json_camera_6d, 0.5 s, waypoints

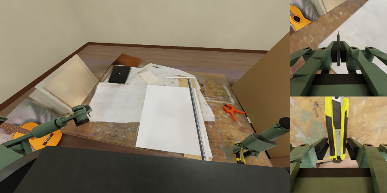R 625 374 648, -4 77 64, 91 29 -30, 42. L -498 139 853, -36 22 91, 74 -52 42, 6. Base. Head 5 50. Camera 778, -3 -65 -76
{"right": {"position": [0.625, 0.374, 0.648], "rotation": [0.416, -0.567, 0.711, 0.909, 0.290, -0.300], "gripper": 0.042}, "left": {"position": [-0.498, 0.139, 0.853], "rotation": [-0.564, -0.825, -0.024, 0.742, -0.520, 0.424], "gripper": 0.006}, "base": [0.000, 0.000, 0.000], "head": [0.087, 0.873]}

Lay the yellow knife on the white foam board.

{"right": {"position": [0.624, 0.354, 0.626], "rotation": [0.416, -0.567, 0.711, 0.909, 0.290, -0.300], "gripper": 0.000}, "left": {"position": [-0.498, 0.139, 0.853], "rotation": [-0.564, -0.826, -0.023, 0.742, -0.519, 0.425], "gripper": 0.001}, "base": [0.000, 0.000, 0.000], "head": [0.085, 0.871]}
